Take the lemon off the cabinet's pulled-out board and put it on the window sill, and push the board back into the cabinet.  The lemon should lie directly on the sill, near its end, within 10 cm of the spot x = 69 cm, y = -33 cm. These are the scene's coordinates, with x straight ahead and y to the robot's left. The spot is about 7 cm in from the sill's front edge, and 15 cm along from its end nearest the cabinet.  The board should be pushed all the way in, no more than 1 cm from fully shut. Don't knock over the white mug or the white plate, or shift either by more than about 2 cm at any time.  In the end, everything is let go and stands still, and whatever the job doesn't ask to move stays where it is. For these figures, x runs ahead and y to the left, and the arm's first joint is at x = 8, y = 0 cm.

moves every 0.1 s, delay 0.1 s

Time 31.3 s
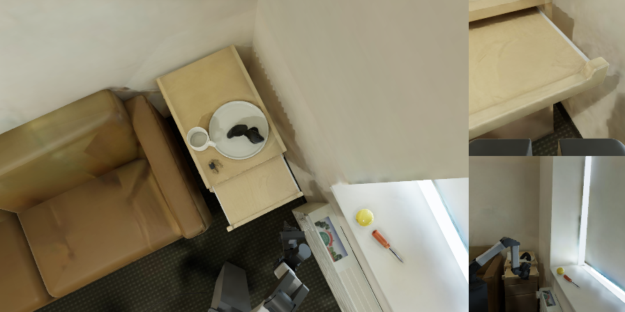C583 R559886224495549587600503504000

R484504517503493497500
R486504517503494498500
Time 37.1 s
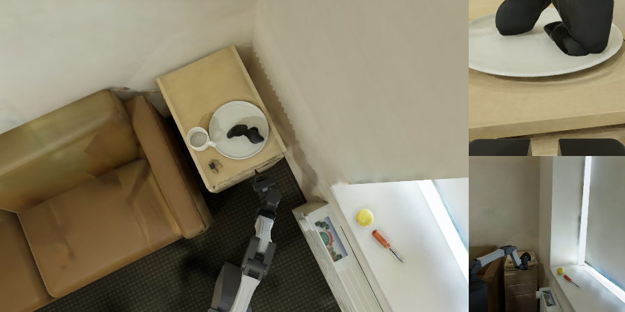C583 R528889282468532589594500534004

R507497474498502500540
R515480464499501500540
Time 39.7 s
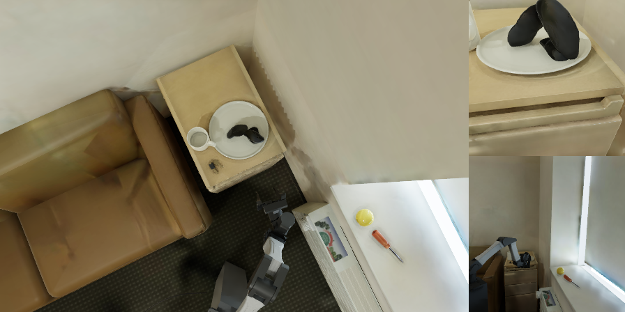C583 R538872259469533589595501532074

hold
hold
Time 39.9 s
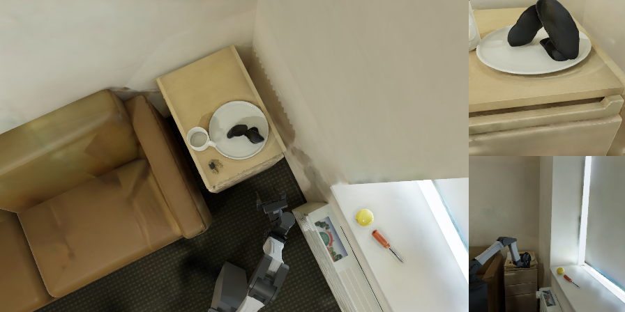C583 R538872259469533589595501532074

hold
hold
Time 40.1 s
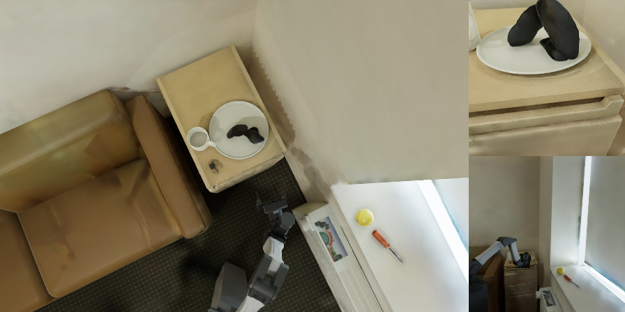C583 R538872259469533589595501532074

hold
hold
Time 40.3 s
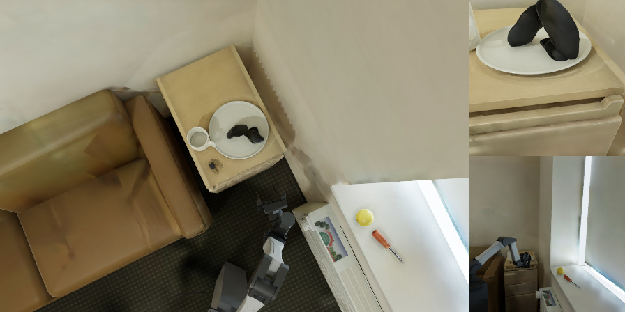C583 R538872259469533589595501532074

hold
hold
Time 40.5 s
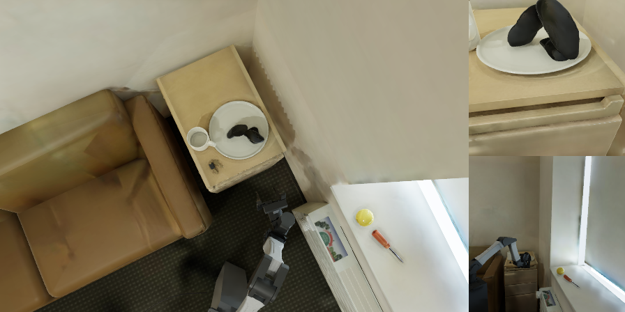C583 R538872259469533589595501532074

done
